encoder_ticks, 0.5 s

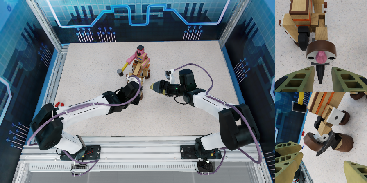R joints 18 81 38 8 -45 37, 299 -82 147, 32 86 -40, 27 -49 -83, 64. L joints -56 85 56 -19 -23 -24, 280 24 146, 67 -27 -69, -36 -93 1, 23. Camera -165 -2 933, 49 1 -87, -1 -100 -2
2248,2966,2478,2138,1537,2474,64,1416,3011,2681,1829,1784,1770,23

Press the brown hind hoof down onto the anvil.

2248,2966,2478,2138,1537,2474,64,1416,3023,2650,1883,1769,1767,23
